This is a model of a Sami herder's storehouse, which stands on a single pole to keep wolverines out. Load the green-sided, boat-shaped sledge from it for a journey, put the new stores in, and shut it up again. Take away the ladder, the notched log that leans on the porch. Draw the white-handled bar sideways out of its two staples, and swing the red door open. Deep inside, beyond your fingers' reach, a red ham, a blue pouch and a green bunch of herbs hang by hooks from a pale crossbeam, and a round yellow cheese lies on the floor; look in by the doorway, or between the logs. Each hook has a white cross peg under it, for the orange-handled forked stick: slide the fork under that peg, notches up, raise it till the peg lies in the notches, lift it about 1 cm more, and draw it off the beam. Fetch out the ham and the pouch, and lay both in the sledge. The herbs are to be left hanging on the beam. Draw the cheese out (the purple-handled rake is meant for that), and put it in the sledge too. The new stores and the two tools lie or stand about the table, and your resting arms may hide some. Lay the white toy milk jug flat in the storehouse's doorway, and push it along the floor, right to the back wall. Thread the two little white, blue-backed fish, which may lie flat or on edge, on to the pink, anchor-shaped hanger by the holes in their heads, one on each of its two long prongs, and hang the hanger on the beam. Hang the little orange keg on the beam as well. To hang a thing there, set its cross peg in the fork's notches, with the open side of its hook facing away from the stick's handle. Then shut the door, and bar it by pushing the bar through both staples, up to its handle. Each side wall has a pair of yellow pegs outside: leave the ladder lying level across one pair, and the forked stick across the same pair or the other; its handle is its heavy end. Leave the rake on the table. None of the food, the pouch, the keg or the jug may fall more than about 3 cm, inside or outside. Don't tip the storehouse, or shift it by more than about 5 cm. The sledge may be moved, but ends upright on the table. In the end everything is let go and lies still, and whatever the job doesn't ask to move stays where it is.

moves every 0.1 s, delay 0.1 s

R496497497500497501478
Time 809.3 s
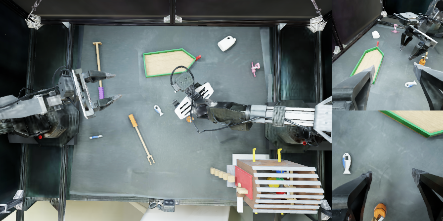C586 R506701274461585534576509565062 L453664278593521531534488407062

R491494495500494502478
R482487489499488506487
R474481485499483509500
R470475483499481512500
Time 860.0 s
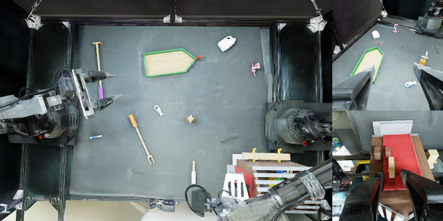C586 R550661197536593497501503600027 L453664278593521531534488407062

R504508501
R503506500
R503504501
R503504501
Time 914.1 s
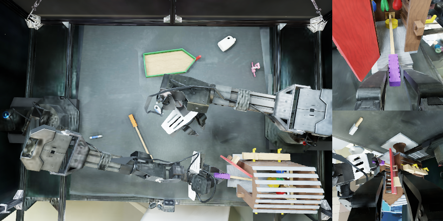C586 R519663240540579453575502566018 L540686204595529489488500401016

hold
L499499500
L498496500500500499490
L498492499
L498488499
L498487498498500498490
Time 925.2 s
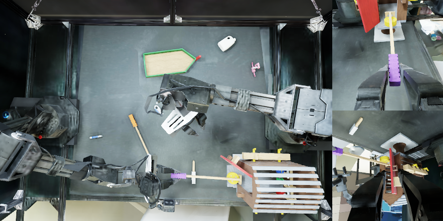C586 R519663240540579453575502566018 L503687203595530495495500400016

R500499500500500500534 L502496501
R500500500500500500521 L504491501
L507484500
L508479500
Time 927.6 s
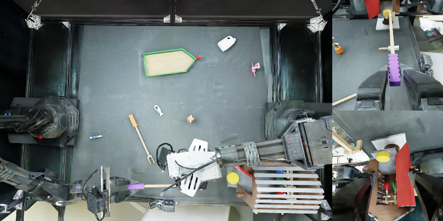C586 R529668212549585480529506595051 L468679196596529503504500400016

R521509481501486499500 L461515490502495501490
R515506485500490500500 L472515492502497502490
R516507487500490499500 L473514493502496502490
R518510489501488499500 L470515493502494502490
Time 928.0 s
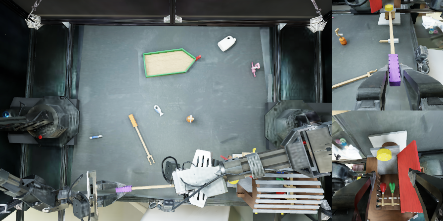C586 R534671207552584487516505599051 L456681194595529509510500400016

R521511487502487499500 L464514488501495501490
R517507488501489499500 L473511488
R515506491501491498500 L478510492501497500490
R513506495501493498500 L482510494501496500490
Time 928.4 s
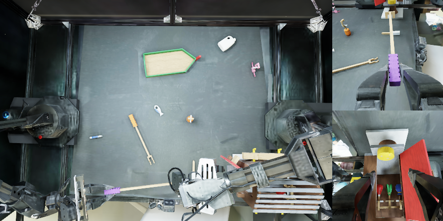C586 R540674203555583495503504600051 L446684191594530514515500401016

R512507496501493498500 L481509493502497500490
R512506495500494499500 L484509493
R510505496501495499500 L487508495501498500490
R508503497501496499500 L490508496
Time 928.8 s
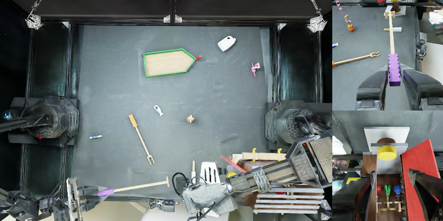C586 R544676201557582500497503600051 L440685189594529517518501402016

R507502497500496500500 L491507496
R507503497500496499500 L491507496
R507502497500496499500 L492507496501499501490
R506502498500496499500 L492507496
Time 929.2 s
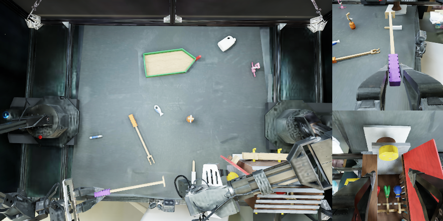C586 R545677201557582502493502600051 L437685189594530519519500402016

R505502498500497500500 L495506496
R503502500 L497505498
R503501500 L499505498
L500505498
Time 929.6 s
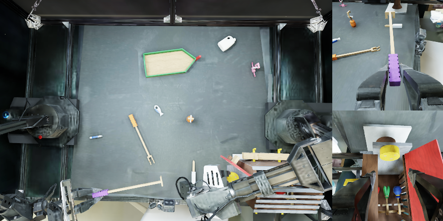C586 R546678200557582503491502600051 L436686188593530519520500402016

R502499500 L500505498
R502499500 L500505499
R502499500 L499505498
L500505499
L500505499
L500505499
L500505498
L500505499
L500504498
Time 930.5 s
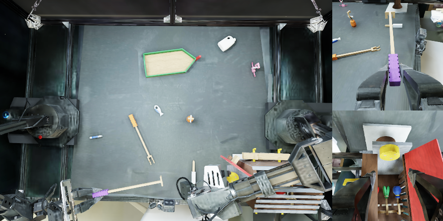C586 R547678200557582504490502600051 L436686188593530520521500402016

L500503498
L500503498
L500503498
L499503498
L499503498
L500503499
L500503498
L500503499
L500503499
L500503499
L500503498
L500503498
L500502499
L500502499
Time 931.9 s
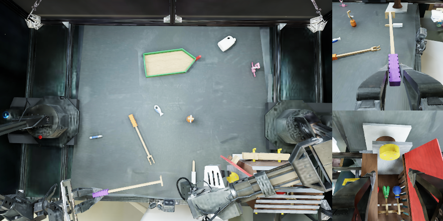C586 R547678200557582504490502599051 L435687188593530520521501402016

L500502498
R501503500 L500502499
R502505500 L500502499
R505511500 L500502499
R508515500 L500502499
R506512500 L500502499
R506510500 L500502499
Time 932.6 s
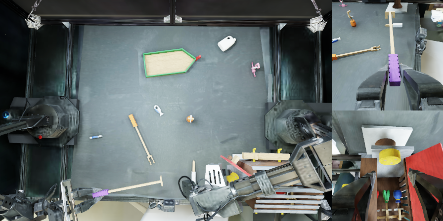C586 R549682200557582504490502600051 L436687188593530520520501402016

R506510501
R505509500500499500500
R505508500
R505507500
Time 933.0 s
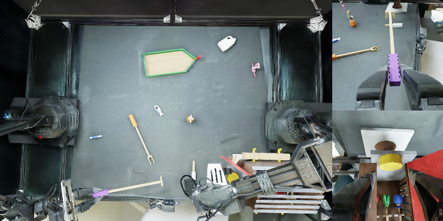C586 R550685201557582504490502599051 L436687188593530520520501402016

R505507500
R504507500
R504507500
R505507501
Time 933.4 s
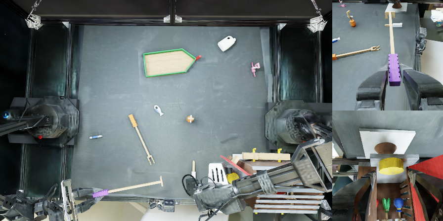C586 R552687201557582504490502599051 L436687188593530520520501402016

R503504500
R501502500
hold
hold
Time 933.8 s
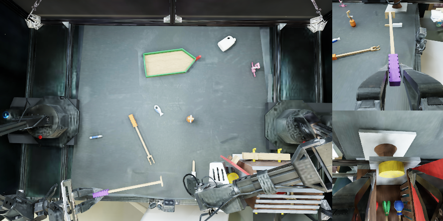C586 R553689201557582504490502599051 L436687188593530520520501402016

R501500500500500500481
R501500500500500500481
R500500500500500500488
R501500500500500500493
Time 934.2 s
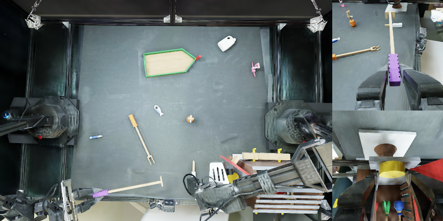C586 R553689201557582504490502599039 L436687188593530520520501402016

R500500500500500500493
R500500500500500500493
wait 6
R498498500
R496495500
R492489500
R486484500
R476480495
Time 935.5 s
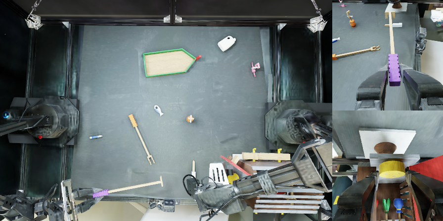C586 R552687201557582505489502599039 L436687188593530520520501402016

R468480491
R470485492
R467493503500500502490
R463499514499499504490
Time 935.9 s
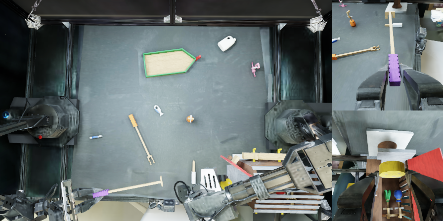C586 R545680198557582505487503599039 L436687188593530520520501402016

R464502518498499504490
R465504524498498505504
R466507527499497506500
R465508530499496506490
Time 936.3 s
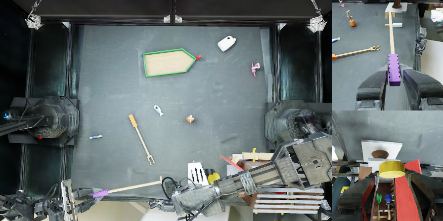C586 R533680204552585505483505598039 L436687188593530520520501402016

R466508533499496506490
R467508535499496506490
R468508535500497506504
R469508537501497506500
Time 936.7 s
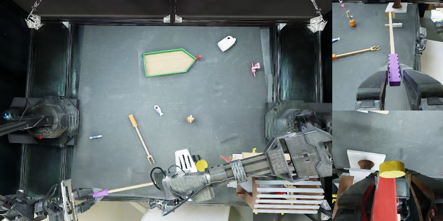C586 R524682213546588506477505597039 L436687188593530520520501402016

R471508538501496505490
R472509539501496504490
R474508540501496504490
R476508541501496503504
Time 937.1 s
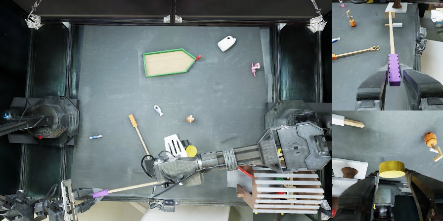C586 R515685226540591510469504595039 L436687188593530520520501402016

R477508541502496504500
R479508543502496503490
R480508543502495503490
R481508544502496502490
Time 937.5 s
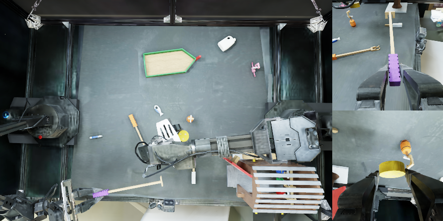C586 R508687240536592513462502593039 L436687188593530520520501402016

R483508545503496502504
R486509546503496501500
R487509546503495501490
R489510547503495500490
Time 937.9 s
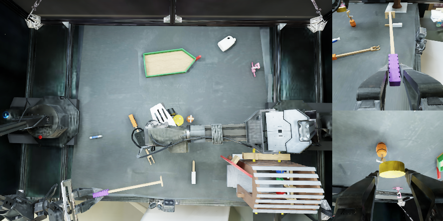C586 R504689254534592518455499589039 L436687188593530520520501402016

R490509547503496499504
R491508547503496499500
R494509548503496498490
R496509548503495498490
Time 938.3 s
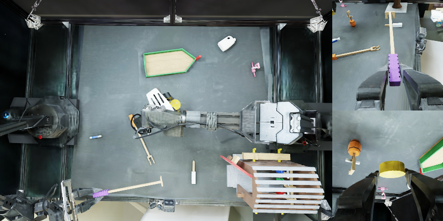C586 R501692268534591523449498586039 L436687188593530520520501402016

R497509548504495498490
R499509548504496498504
R500509548503496497500
R501509547503496497490
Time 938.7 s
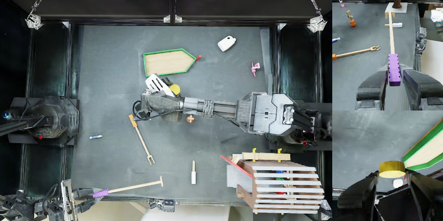C586 R501695283536589528442497581039 L436687188593530520520501402016

R504510548503495496490
R505510547503495496490
R506509544502496496504
R504506533502498497500
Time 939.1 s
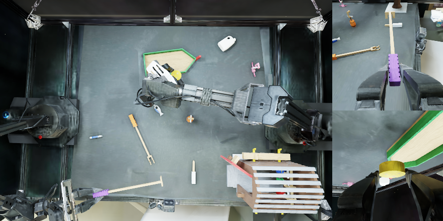C586 R503698297538586533436499577039 L436687188593530520520501402016

R504507528501498497490
R504506524501498497490
R504506524501498498490
R504505522502499498504
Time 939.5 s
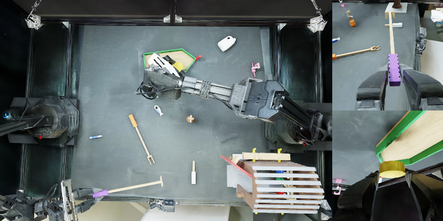C586 R504700304540585535433501574039 L436687188593530520520501402016

R504504520
R503503517501500498490
R502503515
R503503515501500499504
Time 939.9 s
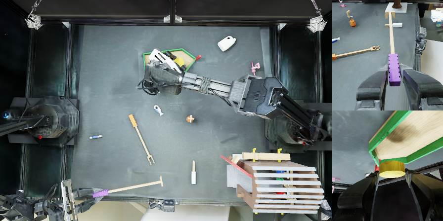C586 R505701310541584536431502573039 L436687188593530520520501402016

R503502515
R503503514501499499490
R503502511
R502502509
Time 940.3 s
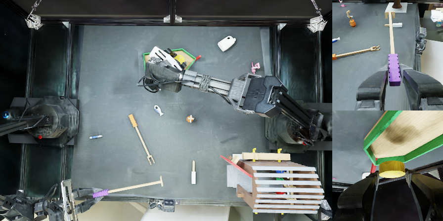C586 R505701312542583537431503572039 L436687188593530520520501402016

R502502506501501499504
R503503506
R502502506501501500490
R501502506
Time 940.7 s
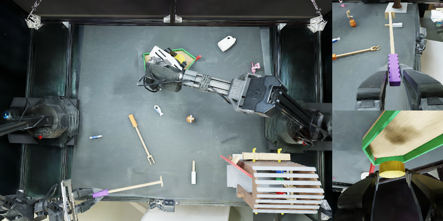C586 R506702313542583538430503571039 L436687188593530520520501402016

R502502505500501500504
R502501505
R502501506500502500490
R502502506
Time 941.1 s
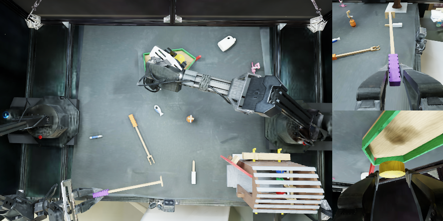C586 R505702313542583538430503571039 L436687188593530520520501402016

R502502506
R501501506501501500504
R502501506
R501500506501501500490
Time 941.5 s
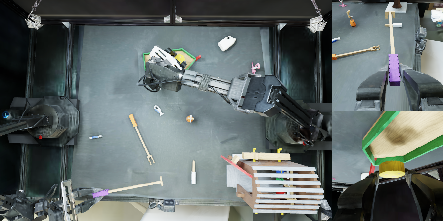C586 R506702313542583537430503571039 L436687188593530520520501402016

R502501505
R502501505501501500504
R502501505
R502501505501501500490
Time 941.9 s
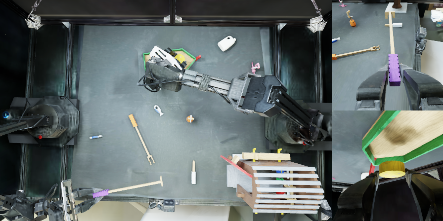C586 R506702313542583537430503571039 L436687188593530520520501402016

R502500506
R502501505500501499504
R502500505
R501501505501501500490
